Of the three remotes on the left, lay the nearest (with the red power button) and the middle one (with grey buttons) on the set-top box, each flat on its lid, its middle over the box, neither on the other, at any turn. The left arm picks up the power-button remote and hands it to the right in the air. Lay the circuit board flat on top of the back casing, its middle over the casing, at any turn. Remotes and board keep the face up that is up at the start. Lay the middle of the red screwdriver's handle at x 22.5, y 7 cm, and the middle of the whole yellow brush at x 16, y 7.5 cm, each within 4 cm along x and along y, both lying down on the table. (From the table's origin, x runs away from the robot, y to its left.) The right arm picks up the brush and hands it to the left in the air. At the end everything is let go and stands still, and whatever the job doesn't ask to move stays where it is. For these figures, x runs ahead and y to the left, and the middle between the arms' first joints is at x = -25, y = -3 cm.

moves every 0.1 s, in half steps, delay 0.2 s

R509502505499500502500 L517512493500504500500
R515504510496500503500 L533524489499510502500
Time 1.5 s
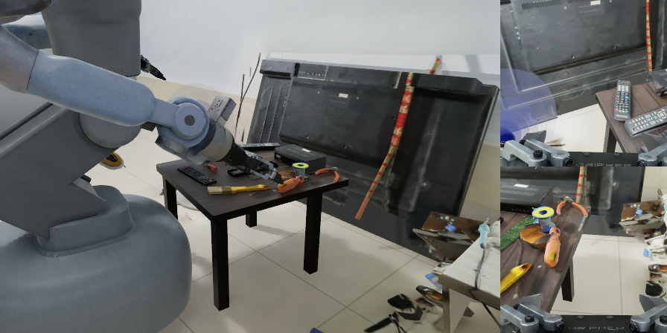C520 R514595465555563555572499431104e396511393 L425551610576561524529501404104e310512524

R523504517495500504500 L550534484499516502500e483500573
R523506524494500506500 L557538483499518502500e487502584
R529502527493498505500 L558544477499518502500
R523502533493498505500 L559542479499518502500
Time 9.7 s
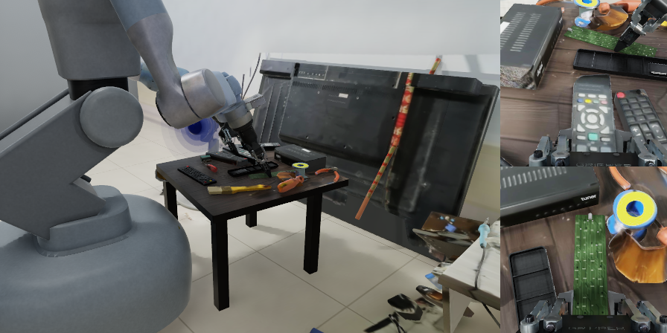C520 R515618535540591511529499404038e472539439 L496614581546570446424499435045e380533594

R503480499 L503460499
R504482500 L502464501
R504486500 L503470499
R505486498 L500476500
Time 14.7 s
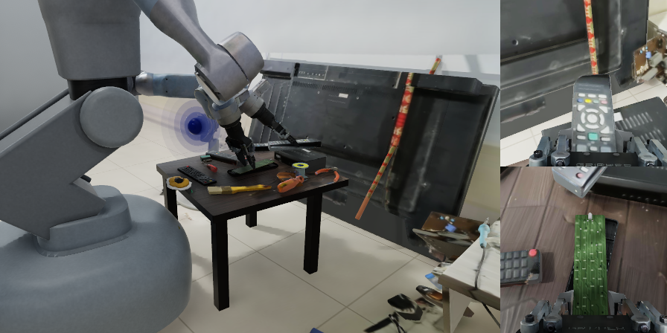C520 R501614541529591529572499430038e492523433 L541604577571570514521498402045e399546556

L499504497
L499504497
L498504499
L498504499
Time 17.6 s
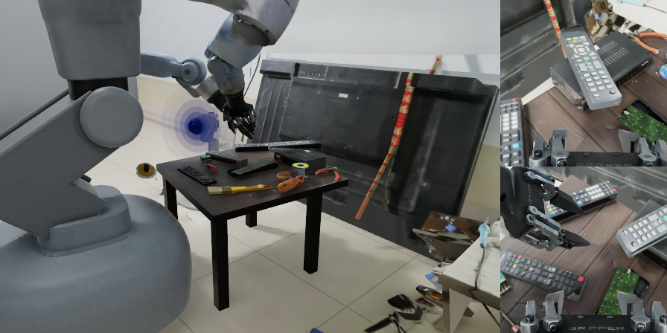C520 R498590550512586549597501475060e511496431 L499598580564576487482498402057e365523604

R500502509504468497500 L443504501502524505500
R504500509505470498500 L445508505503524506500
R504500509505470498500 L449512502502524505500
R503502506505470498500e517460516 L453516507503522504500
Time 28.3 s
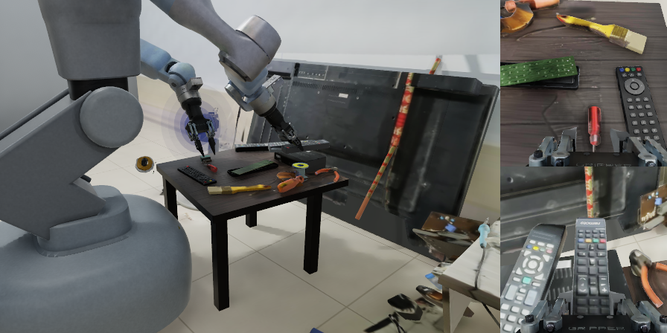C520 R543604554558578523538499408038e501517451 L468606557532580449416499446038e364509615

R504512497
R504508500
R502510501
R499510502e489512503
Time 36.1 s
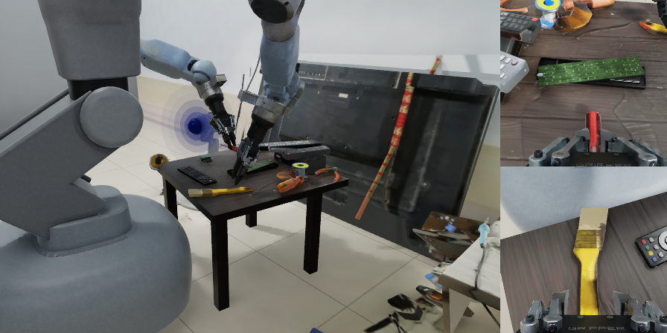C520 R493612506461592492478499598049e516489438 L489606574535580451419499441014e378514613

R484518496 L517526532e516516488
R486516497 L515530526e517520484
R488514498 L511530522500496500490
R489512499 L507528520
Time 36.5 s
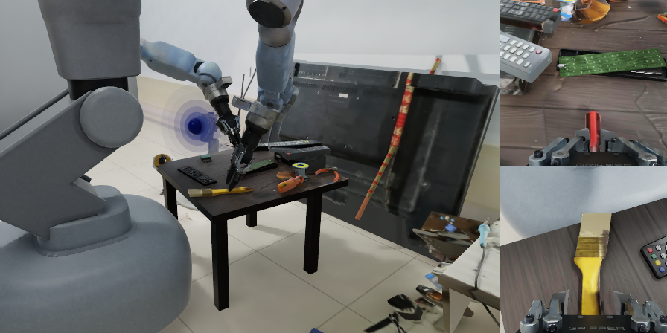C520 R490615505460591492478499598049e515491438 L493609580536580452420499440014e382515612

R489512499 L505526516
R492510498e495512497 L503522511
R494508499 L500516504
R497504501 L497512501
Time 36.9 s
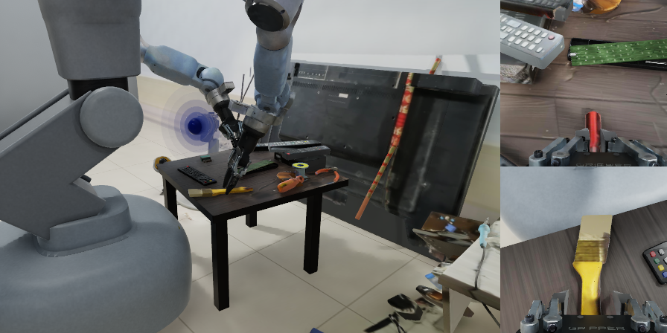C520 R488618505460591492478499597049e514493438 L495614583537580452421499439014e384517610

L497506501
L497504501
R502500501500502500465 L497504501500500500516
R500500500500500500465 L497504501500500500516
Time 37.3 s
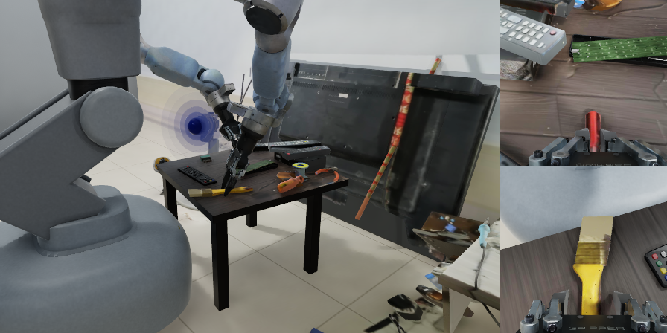C520 R487618505460591492478499598049e514494438 L495615583536580452421499439014e385518610

R500500500500500500476 L497504501500500500513
R500500500500500500486
R500500500500500500486
R500500500500500500486
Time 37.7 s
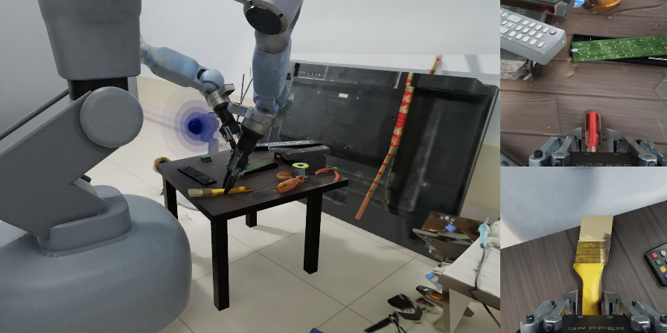C520 R487618505460591492478499598030e514494438 L495615583536580452421499439028e385518610

hold
L498488504
L494474506
R500492500 L491450513
R500484500 L493438517
R500484500 L498450512
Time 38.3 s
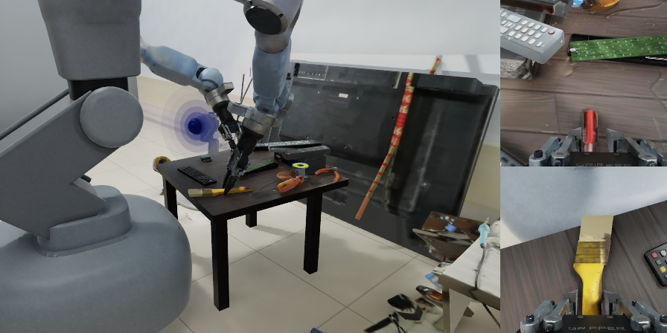C520 R487618505460591492478499598030e514493438 L493611584536580452421499439028e383516611

R500476500 L501472503
R500468500 L500486500
R502466501 L501488503
R501472503 L503488504
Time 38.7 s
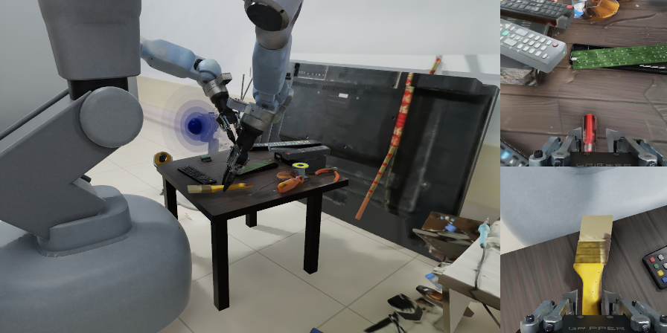C520 R487614504460591492478500598030e514491437 L492605586536580452421499439028e380514614

R499478502 L504490502
R499486502 L502492501
R500488500 L501492503
R501486498 L501492503
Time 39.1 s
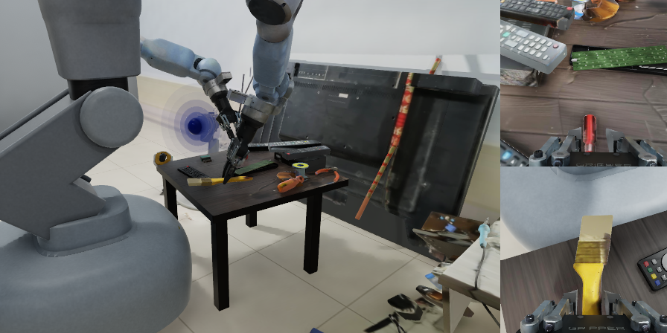C520 R487609505460591492478499598030e515489435 L492605586536580452421499439028e380513614

R502486501 L502496501
R502486501
R500486500
R500488500
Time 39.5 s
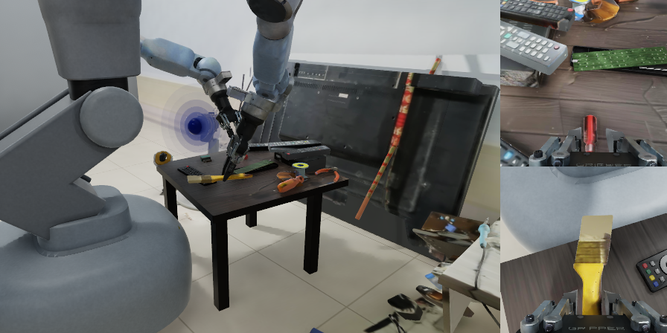C520 R487607505460591492478499598030e515488434 L492604586536580452421499439028e380513614

R500492500
R502496501
hold
hold
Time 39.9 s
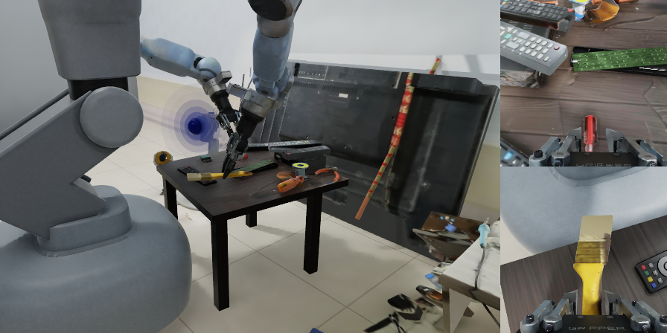C520 R487606505460591492478499598030e515488434 L492604586536580452421499439028e379513614

R500496516500508500490 L500486500
R501496532500514500490 L500472500
R500500555502522501490 L499458502
R499502570502530501490 L496452500502502501500
R500502550500522500490 L496464500
R499500552500522500490 L486480497501510498500
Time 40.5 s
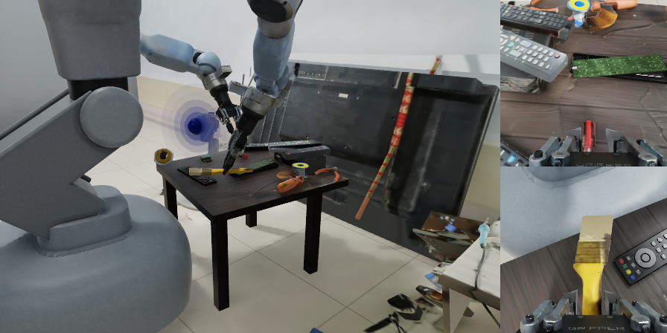C520 R487605514459591499494499600030e515489437 L491597586535580452421499439028e378511616

R498502563500532500490 L466496495500518500500
R498502546500522500490e493522510 L475502500502512501500
R499502545500522500490e492524507 L477504501504512502500
R499502561500532500490 L467504498504518502500
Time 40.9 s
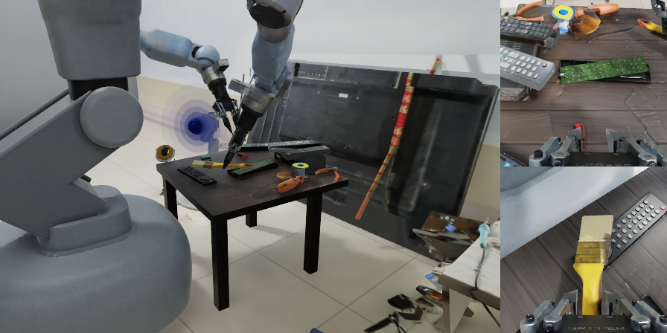C520 R487605524460591506511499599030e515492440 L488594585532580449416499446028e377508617

R496500571502536501490 L465502497504522502500
R497502564502536501490 L467502498504522502500
R497502560499538502490 L473504499502520501530
R495500559499538502490 L474506502502520501530e510502499
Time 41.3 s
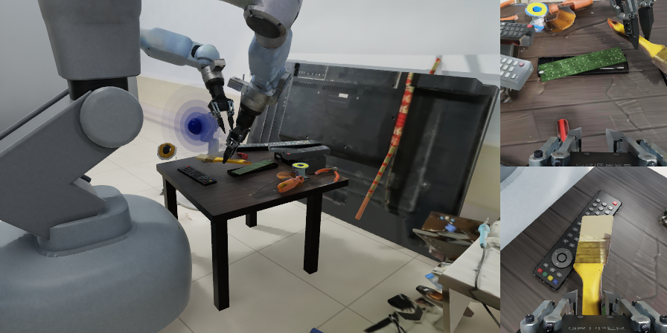C520 R488605536463591516536499593030e513496442 L482594584524581447409499459028e377507618

R497500555500536500490 L478506504504516502520
R496500550502536501490 L487502500502512501505
R490500547502536501490e481536497 L489502499500508500500
R491500543500536500490e479538498 L494504499
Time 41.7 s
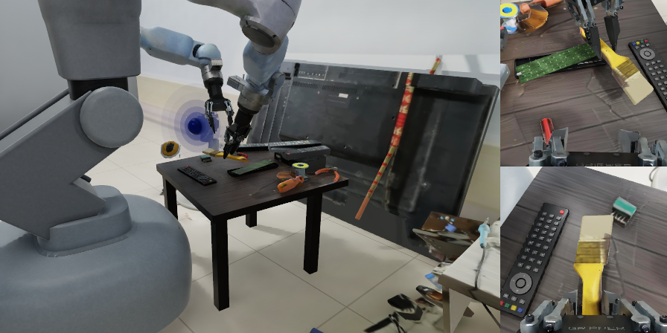C520 R488605546468591526561499579030e511501444 L478594584516582445405499470058e378506618

R488498543501534503490 L496506500
R490498540502534501490 L495506502
R494500524502520501490 L495506502
R488498518501518503490 L495506502
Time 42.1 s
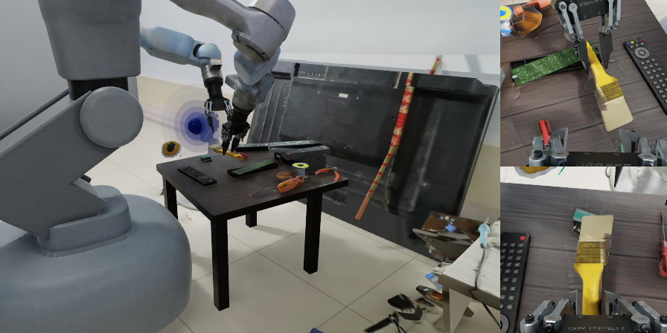C520 R488606554477592533580499560030e508507443 L478593584516582445404500471058e378506619

R499498522500526500490 L495506502e502490505
R490498519502520501490 L496504503e502488508
R495500513500508500490 L501500503
R498500512500506500490
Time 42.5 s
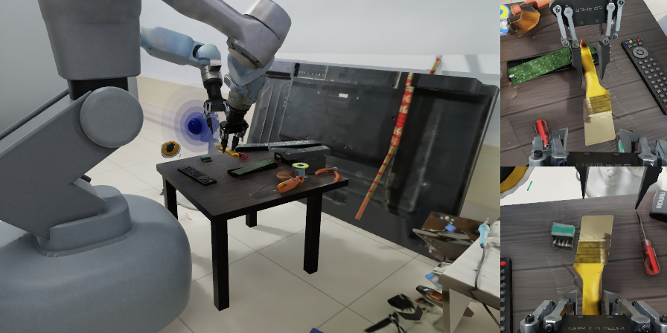C520 R486605557481591537588499547030e507509444 L477594584515582445404499472058e378505619

R501500514
R501502507499502497490
R501502510e515476522
R499502511
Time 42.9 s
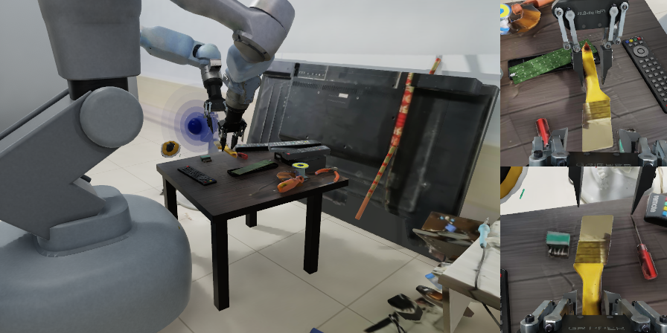C520 R486605559483591538590499543030e509506447 L477594584516582445404499471058e378505619

R501500512
R501500507
Re507488508
Re508488507
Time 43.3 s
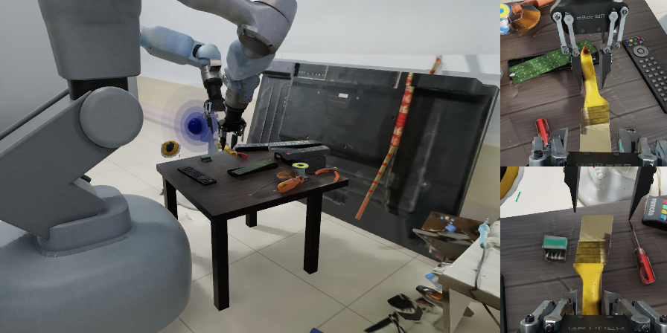C520 R486605561483591537590499544029e511503450 L477594584516582445404499471058e378504619

hold
hold
hold
L500506496
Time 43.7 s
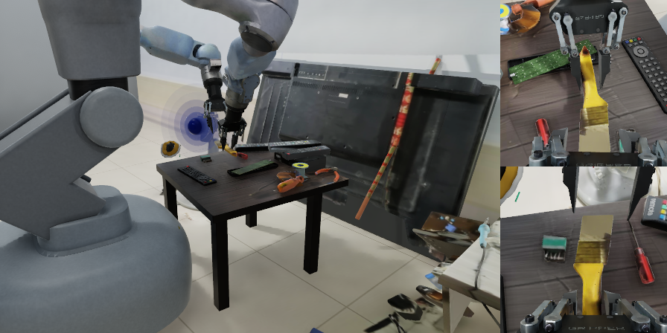C520 R486605561483591537590499544029e511502450 L477594584516582445404499471058e379505619

L500512491
L502524480
Re515472515 L501534473
Re518464517 L501534473
R505500498 L502530479
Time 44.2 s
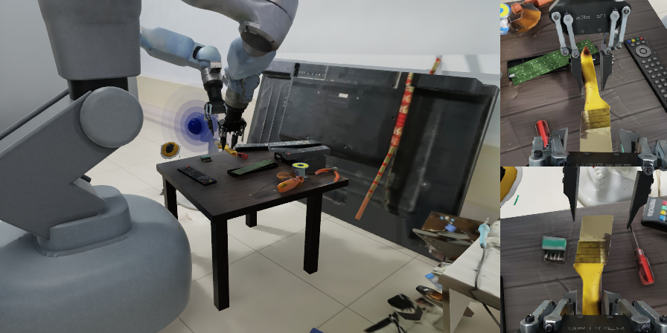C520 R485606561482591538590500543029e512501451 L478598581516582445404500471058e379506619

L502524483
R499502497 L501522485
Re518460521 L501520489
Re521454525 L501516489
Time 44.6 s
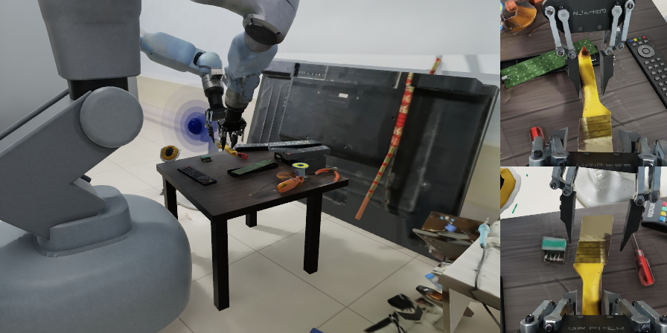C520 R486606561483591537590499544029e514498453 L479602578516582445404500471058e381508617

R505500498 L498510495501500503464
L497506496501500503464
L499504497500500500475
L501502498500500500486
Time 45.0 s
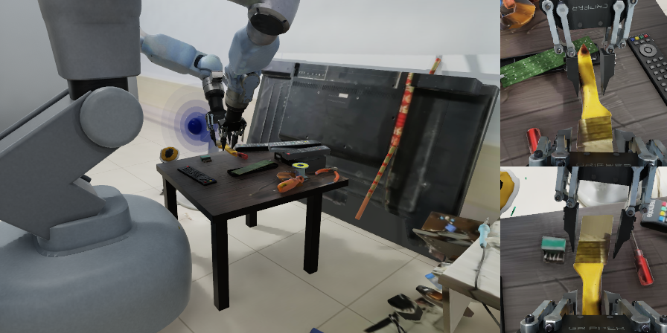C520 R486605561483591537590498544029e515494455 L479604577515582445404499471037e382509616

L500502500500500500486
L500502500500500500486
R501492498500500500520
R501482498500500500520
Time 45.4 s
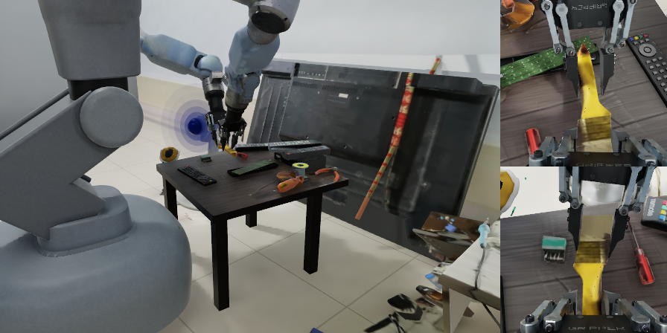C520 R486606561483591537590499544029e516493455 L479604576515582445404499471037e382509616

R510464478500500500516 L501500503
R519452460502500501505e520436468 L501500503
R521458461e520432475 L499500502
R523462458 L497498510500498500490
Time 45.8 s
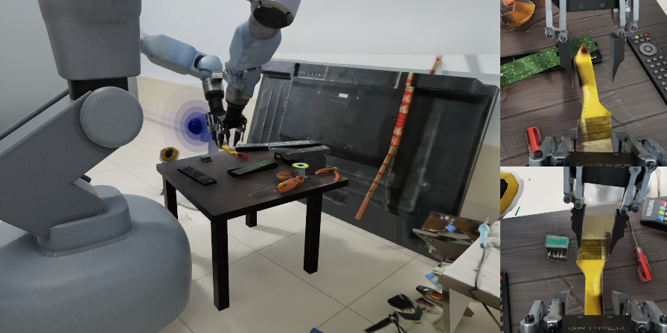C520 R488600557482591537590500543048e517488451 L479604577516582445404499471037e381509616

R523462449 L498498517500494500490
R525466450 L496500520500494500490
R521466452e504448459 L495506522500494500490
R520466450e501444460 L497510523500492500490
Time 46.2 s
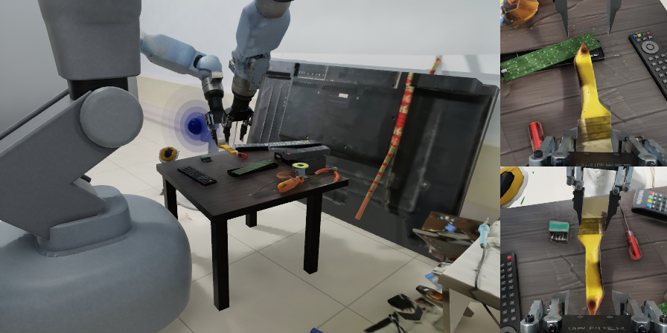C520 R493593547483591537590499543048e519477443 L478604579517582446405499469037e381509617

R518476462 L494508519500494500490
R514482469 L494518515500494500490
R513484468 L497528514500492500490
R517486468e498468478 L495530513499494502490
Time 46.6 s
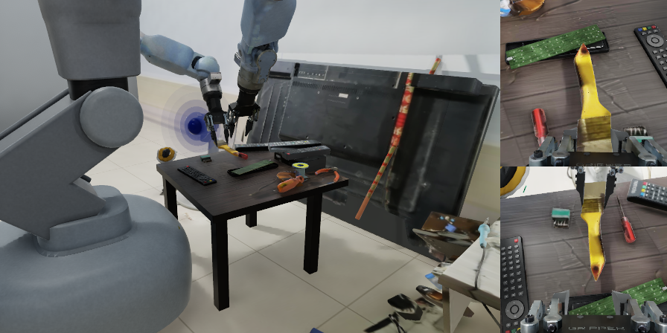C520 R496588539483591537590499544048e519469435 L478606583520582447406499465037e379509616

R511492476e499470488 L498524508499496502490
R510494481 L499520506500496500490
R510498482 L498520504
R508498486 L498516504500498500490
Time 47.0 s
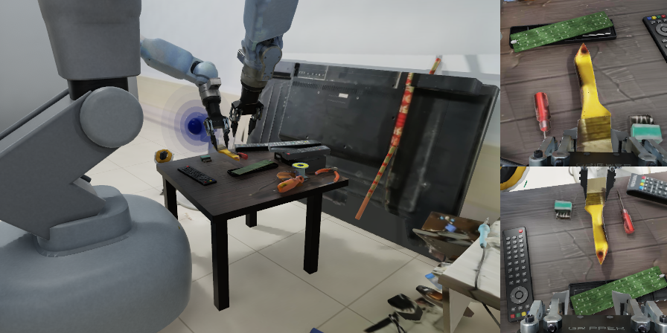C520 R499586534483591538590499544048e518465432 L477611585521582448408499461037e379511615

R505498491 L499512502e496512491
R504498493e502482505 L497510501e498512492
R503498490e502478505 L498508499
R506500489 L499510502498498499490
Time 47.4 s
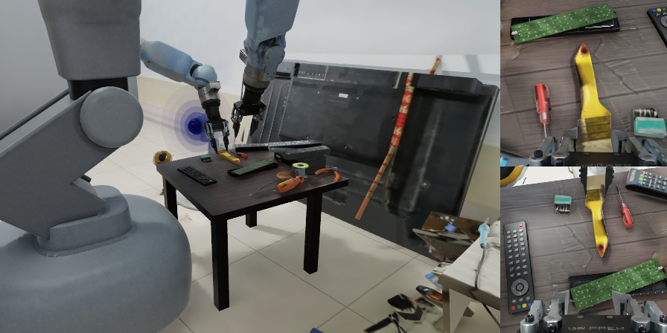C520 R500586531483591538590499543048e518464430 L477614586522583448408499460037e379512614

R505500491 L499510502
R503498495 L498506499
hold
hold
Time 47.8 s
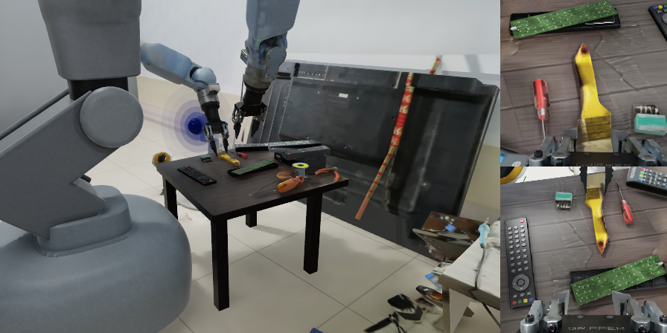C520 R501586529483591538590499544048e518461430 L477616586522582448409499460037e379513614

hold
hold
L502496501500500500516
L501492503500500500516
L496460512500500500513
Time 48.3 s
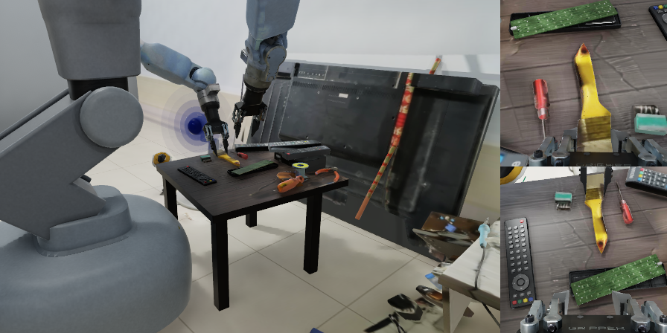C520 R501586530483591538590499544048e518461429 L477616586523582448409499459039e378512614

L490430522
L493412535
L491406529
L494424524
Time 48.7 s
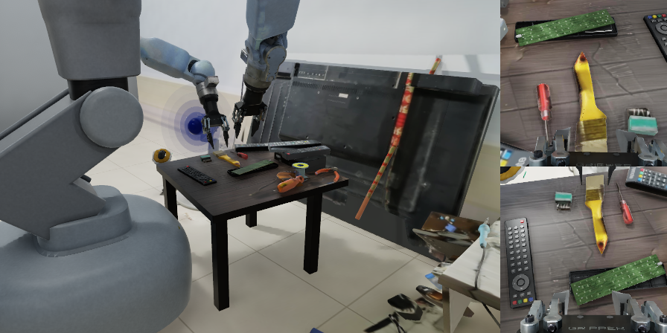C520 R501586530483591538590499544048e518461429 L475605590522582447409498459052e375508617

L497444519
L496472507
L499490506e496504498
L497498501e497506496
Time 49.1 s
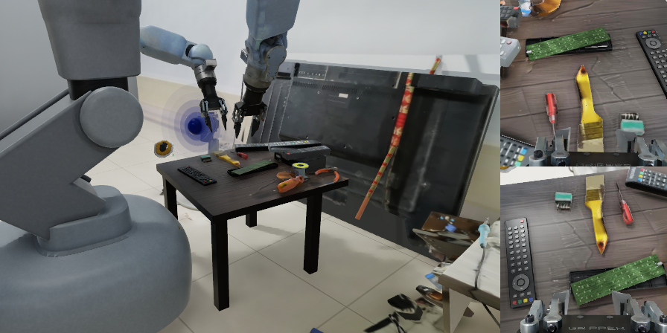C520 R501586530483591538590499544048e518461429 L474594593523582448409499459052e371504619

hold
hold
hold
hold
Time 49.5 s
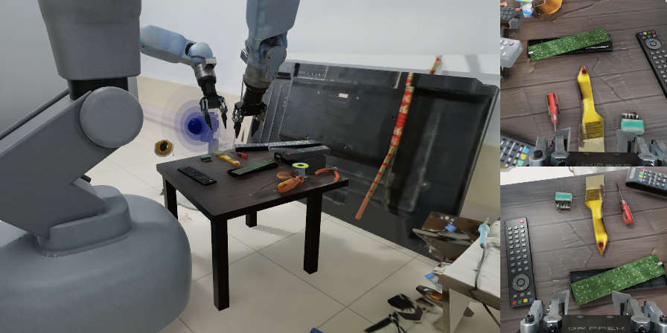C520 R501586530483591538590499544048e518461429 L474593593523582448409499459052e371504619

hold
hold
hold
hold
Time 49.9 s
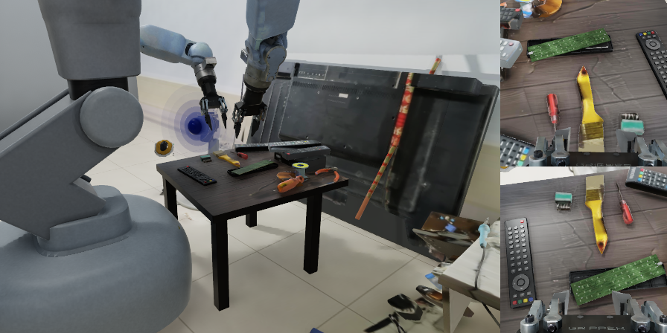C520 R501586530483591538590499544048e518461429 L474593593523582448409499459052e371504619

hold
hold
hold
hold
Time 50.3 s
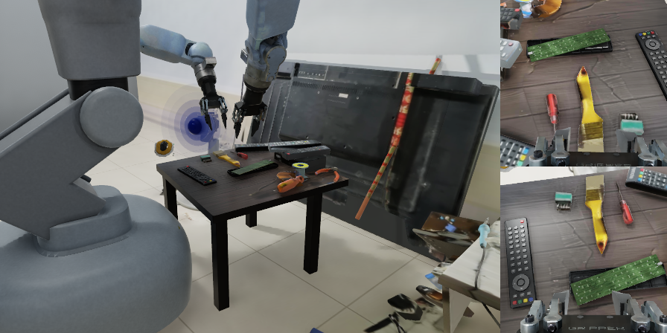C520 R501586530483591538590499544048e518461429 L474593593523582448409499459052e371504619

hold
hold
hold
hold
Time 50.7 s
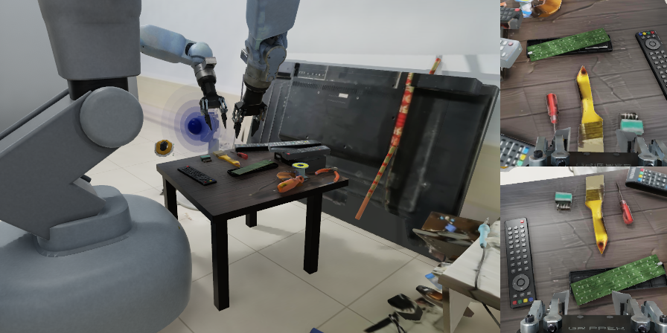C520 R501586530483591538590499544048e518461429 L474593593523582448409499459052e371504619

done
